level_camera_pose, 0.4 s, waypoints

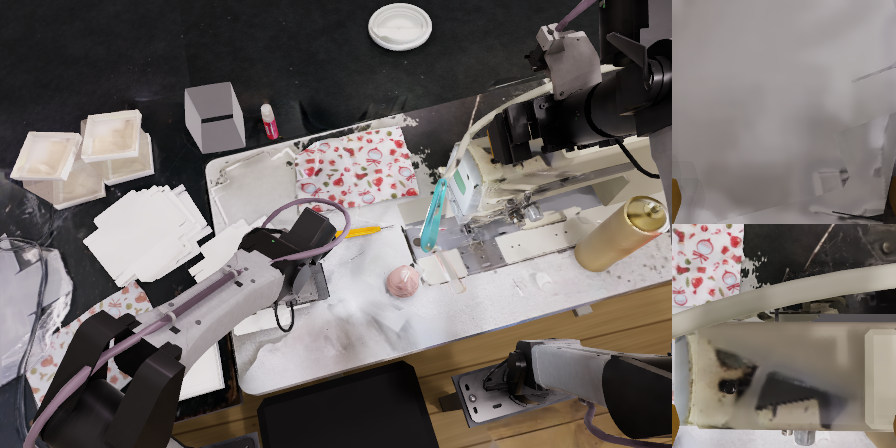R 234 479 342, -12 88 46, 97 0 26, 94. L -138 760 215, -20 97 15, 95 15 27, 93. Camera 780, -5 91 41, 100 5 0
R559620336488588546597500526094 L466690304480597515595515527093

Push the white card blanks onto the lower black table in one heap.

R559620336488588546597500525094 L462690303477596516594518528094
